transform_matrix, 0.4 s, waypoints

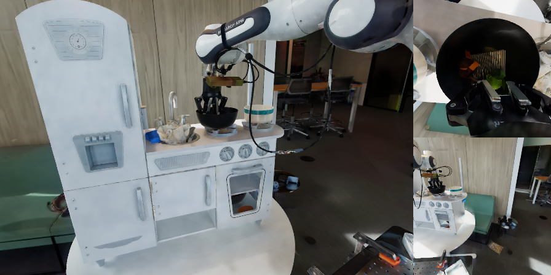R 737 121 320, 8 4 -100, 8 100 5, 39. Camera -4 536 518, 84 -45 -31, -48 -88 -3
matrix: -0.993 0.084 0.080 0.737 0.087 0.995 0.043 0.121 -0.076 0.050 -0.996 0.320; gripper: 0.039

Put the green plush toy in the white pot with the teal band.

matrix: -0.993 0.084 0.079 0.734 0.087 0.995 0.042 0.118 -0.076 0.049 -0.996 0.365; gripper: 0.000
